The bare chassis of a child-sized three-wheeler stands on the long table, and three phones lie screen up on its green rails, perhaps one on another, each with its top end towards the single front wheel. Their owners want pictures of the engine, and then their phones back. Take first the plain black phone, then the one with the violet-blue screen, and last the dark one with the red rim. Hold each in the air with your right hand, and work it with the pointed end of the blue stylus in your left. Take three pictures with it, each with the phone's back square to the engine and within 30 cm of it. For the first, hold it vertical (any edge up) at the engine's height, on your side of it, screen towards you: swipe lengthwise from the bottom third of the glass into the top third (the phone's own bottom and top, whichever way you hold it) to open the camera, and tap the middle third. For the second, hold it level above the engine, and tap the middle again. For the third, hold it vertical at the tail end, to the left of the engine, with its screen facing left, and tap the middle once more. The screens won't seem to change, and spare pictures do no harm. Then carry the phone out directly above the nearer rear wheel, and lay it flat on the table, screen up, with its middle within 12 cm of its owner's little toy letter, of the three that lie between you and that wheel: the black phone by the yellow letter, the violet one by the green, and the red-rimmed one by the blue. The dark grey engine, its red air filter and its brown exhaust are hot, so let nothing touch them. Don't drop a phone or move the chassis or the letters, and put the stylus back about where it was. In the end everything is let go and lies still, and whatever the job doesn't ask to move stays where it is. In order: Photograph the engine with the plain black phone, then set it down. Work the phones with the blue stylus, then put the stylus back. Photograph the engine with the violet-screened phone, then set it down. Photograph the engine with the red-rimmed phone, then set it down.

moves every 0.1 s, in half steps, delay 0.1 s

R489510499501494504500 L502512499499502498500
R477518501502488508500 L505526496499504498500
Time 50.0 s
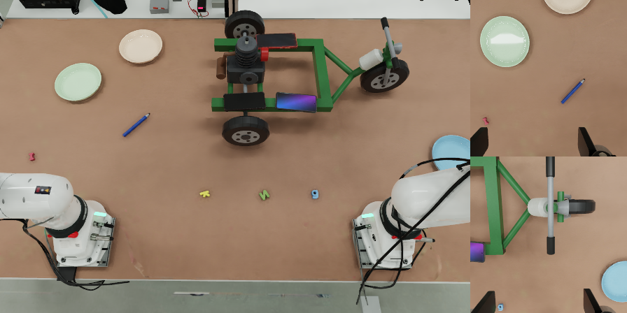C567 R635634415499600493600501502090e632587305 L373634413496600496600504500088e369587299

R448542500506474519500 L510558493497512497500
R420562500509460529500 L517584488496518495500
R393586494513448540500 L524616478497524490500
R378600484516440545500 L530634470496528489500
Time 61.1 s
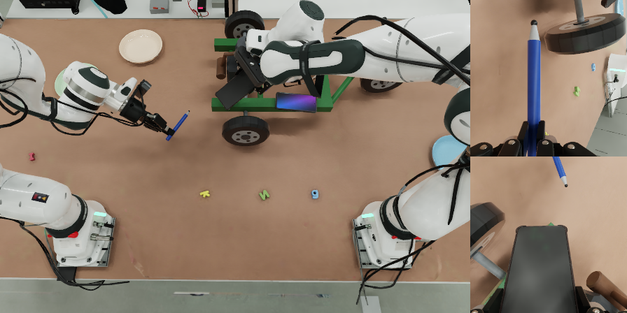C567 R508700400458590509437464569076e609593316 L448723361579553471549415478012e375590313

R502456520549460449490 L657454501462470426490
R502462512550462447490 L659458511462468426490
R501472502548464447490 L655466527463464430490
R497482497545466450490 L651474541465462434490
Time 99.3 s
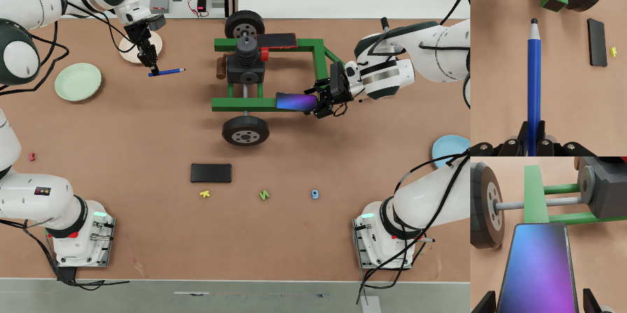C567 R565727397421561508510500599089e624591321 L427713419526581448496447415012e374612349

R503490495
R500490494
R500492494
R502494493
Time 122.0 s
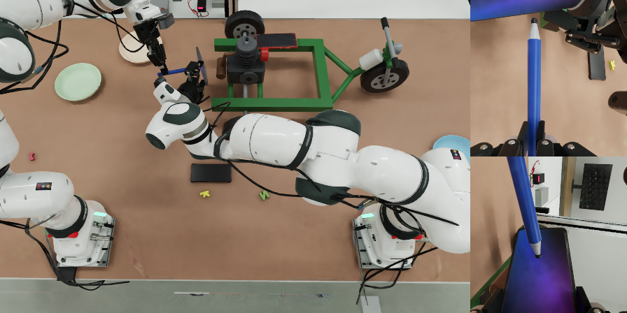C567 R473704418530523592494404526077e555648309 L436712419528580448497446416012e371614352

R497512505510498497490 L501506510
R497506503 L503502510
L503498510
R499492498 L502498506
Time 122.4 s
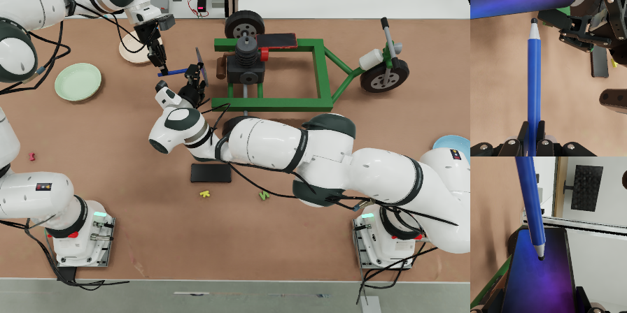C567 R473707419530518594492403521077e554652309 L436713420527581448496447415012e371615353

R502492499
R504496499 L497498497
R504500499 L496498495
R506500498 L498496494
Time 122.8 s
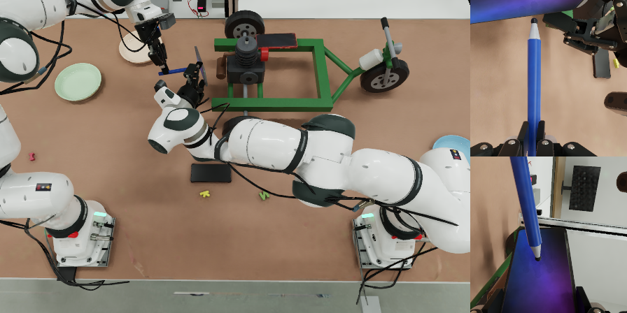C567 R472705419530517594492402520077e554652309 L436713421528581448496447415012e372616353

R506500498 L498496494
R506500498 L499496496
R506500498
R506500498
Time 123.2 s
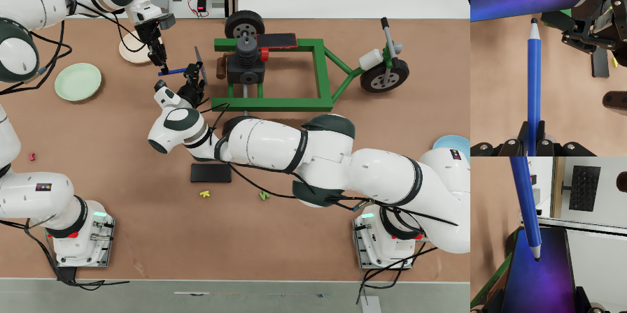C567 R472705419530517594492402520077e554652309 L436713420527581448496447416012e372616353

R506502498
R506502498
R504502499
R501504497
R499504496
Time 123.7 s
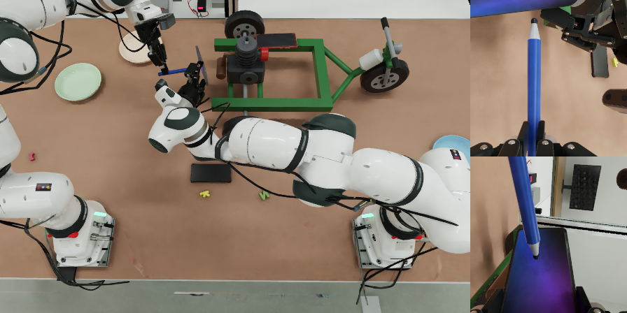C567 R473705419530517594492402521077e554651309 L436713420527581448496447416012e372616353

R497504497
R497504497
R496504499
R498504501
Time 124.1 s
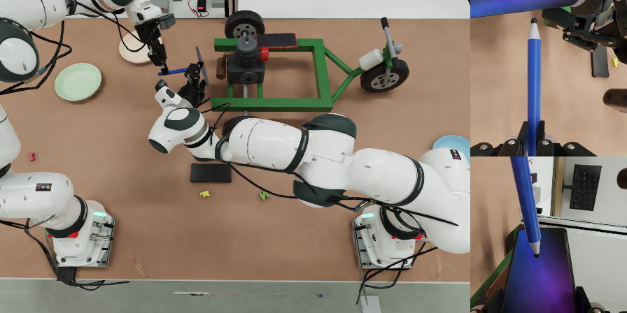C567 R473705419530517594492403521077e554651309 L436713420527581448496447416012e372616353

R499504503
R499502503
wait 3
L517498507
L534500515
L540500515
L541506517
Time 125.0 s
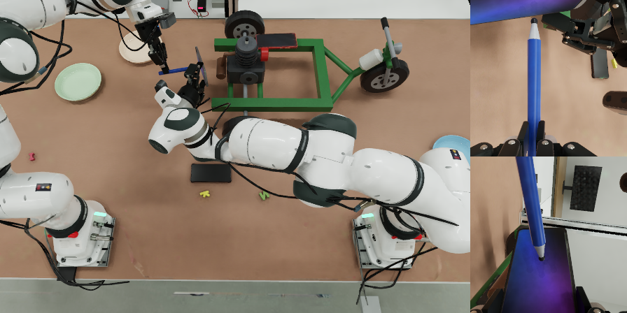C567 R473705419530518594492403521077e554651309 L438711421527581448496447415012e372616353

L538512515
L534516516
L531518518
L528518516
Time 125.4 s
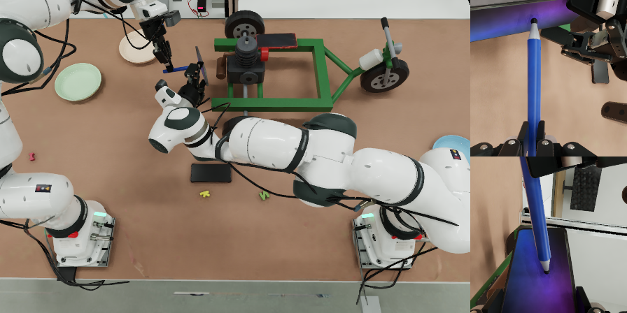C567 R473705419530518594492403521077e554651309 L441711421527581448496447415012e374617354

L524518516
R497502497 L521516514
R494500495 L521516512
R494500495 L521516512
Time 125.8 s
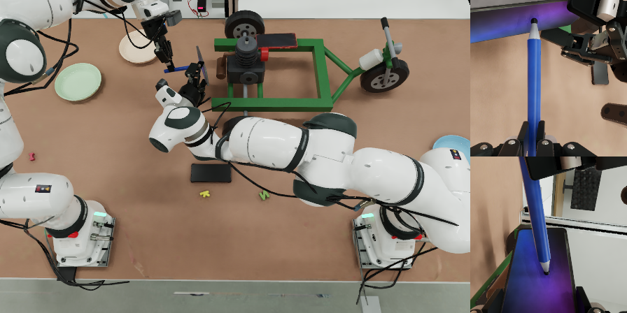C567 R474706419530518594492403521077e554651309 L442711422527581448496447415012e374618355

R494500495 L498516507
R497500497 L477516499
R498494492494500500490 L468514497
R500490487488498502490 L461514495
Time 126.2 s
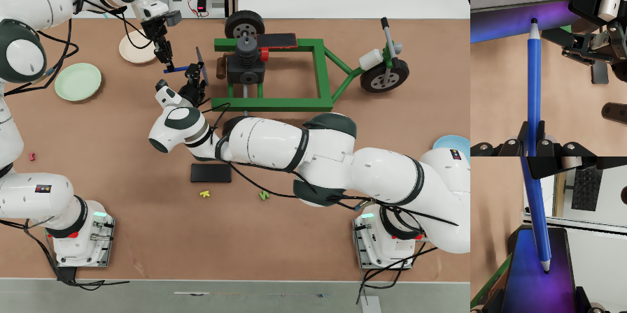C567 R473706419530519594493403522077e554650309 L441711422527581448496447416012e374618355

R511478476470496503490 L453512490
R525470465455494504490 L447510483500504500490
R551460448437490505490 L443508480
R572450436425486507490 L441504479
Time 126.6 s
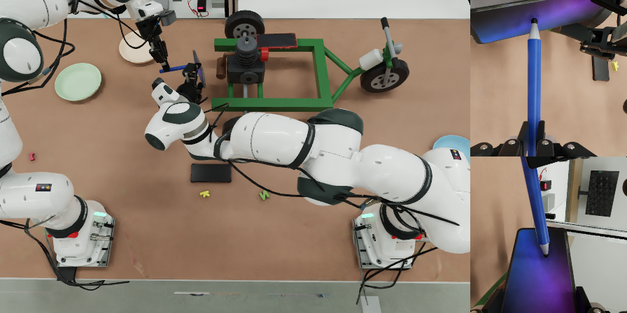C567 R471704415526532591495406534077e557642309 L437712423528580447497446416012e372618355

R599448421415478510490 L447502477
R619450411411474511490 L455500476
R640456400412468515490 L466500477
R655460391417466517490 L472502477
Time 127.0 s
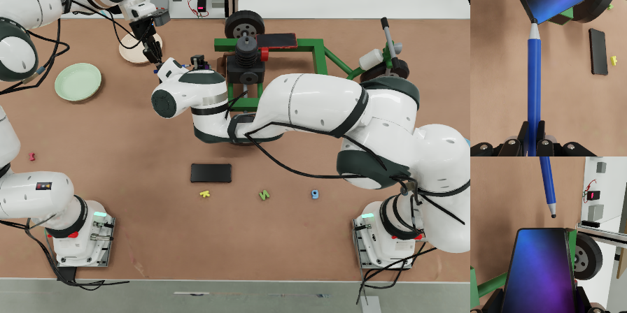C567 R479695405514568572495428569077e573615310 L432712422528580447497445416012e370617354

R659470385424464524490 L478504477
R659478379429464528490 L481506479
R652490377437464532490 L481506481
R643500376442468535490 L481506481
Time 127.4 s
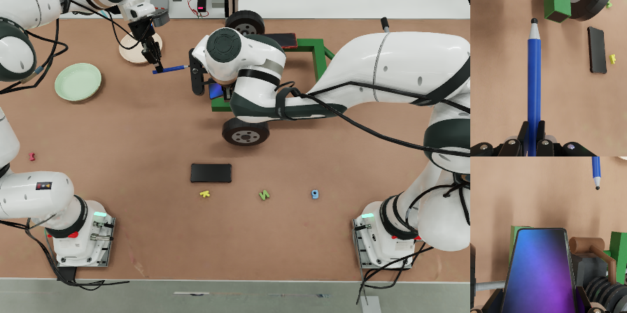C567 R499688388490593535487464592077e603593307 L431712421528580447496445416012e369616353

R627516377449470539490 L483504484
R614528376454474540490 L486504488
R598550377460478540490 L491504492
R586568381464482539490 L496504495
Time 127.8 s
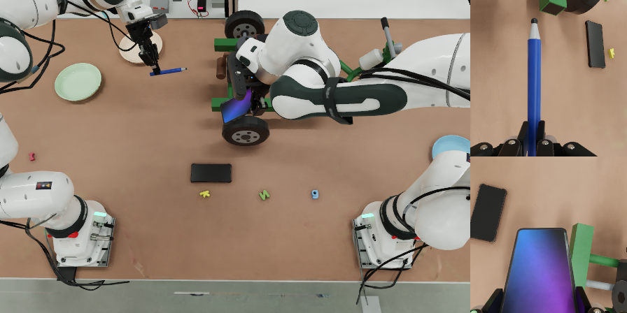C567 R514690369467594505477486596077e623587300 L428712419526581447495446416012e369614351

R571594386469488535490 L499504498
R560610389474492529490 L503504501
R549626401479498521490 L503504501
R544634413485502513490 L503504503
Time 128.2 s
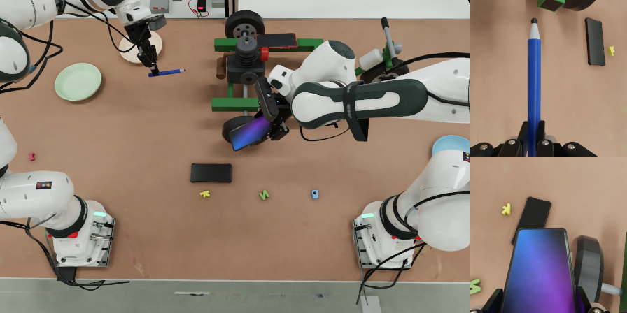C567 R522703354453588490472496596077e631586297 L428712418526581447495446416012e369613350

R540632435493506504490 L503504503499498498490
R540636454497510497490 L505504503
R538630474501512491490 L505504503
R538624486502514487490 L508502504
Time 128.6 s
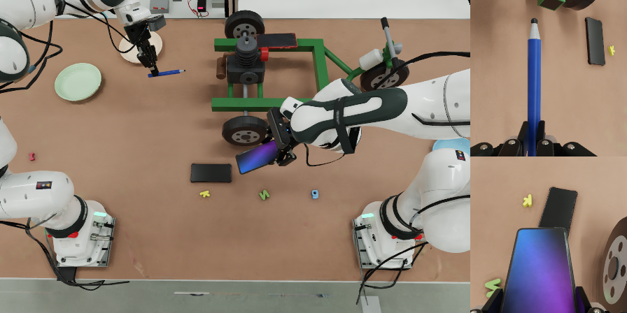C567 R529721340448584486475500597077e627586299 L427713418526581447496446416012e369613350

R532612501504512486490 L508502504
R527602506505512488490 L507500502
R516592512503508491490 L507500502
R509586516505506494490 L507500502
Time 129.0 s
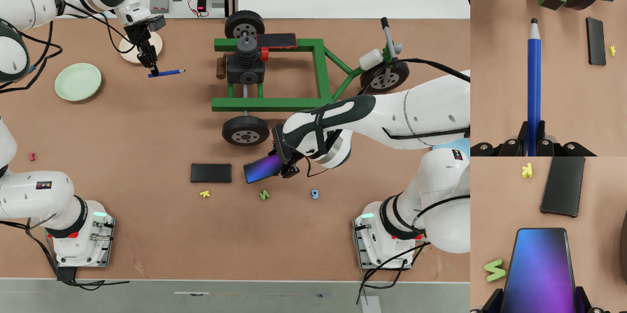C567 R535737337452587490480501598077e615588300 L427713418526581447496446416012e369613350

R507582521503504495490 L506500500
R507580521 L506500500
R504574520 L506500500
R505568522 L506500500
